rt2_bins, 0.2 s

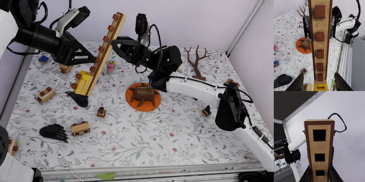R 332 180 356, -17 83 52, 85 39 -35, 31. L 294 248 334, 16 -84 -52, -86 -38 35, 54. Camera -122 206 699, 62 -18 -77, -10 -98 15

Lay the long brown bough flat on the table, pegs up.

0 128 128 128 128 128 128 207 128 124 124 128 128 128 111
